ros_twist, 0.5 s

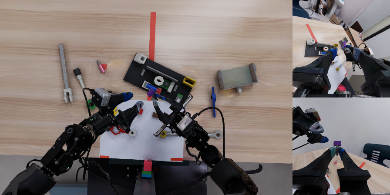R 293 -4 213, 60 72 35, 76 -65 0, 7. L 283 52 247, 58 -77 -27, -50 -60 62, 45. Camera 222 20 1209, 7 0 -100, 4 -100 0

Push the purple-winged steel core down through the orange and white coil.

right_twist: {linear: {x: 0.000, y: -0.001, z: -0.002}, angular: {x: 0.00, y: 0.00, z: 0.00}}
right_gripper: {position: 0.000}
left_twist: {linear: {x: 0.016, y: -0.028, z: -0.017}, angular: {x: -0.02, y: 0.01, z: 0.01}}
left_gripper: {position: 0.018}
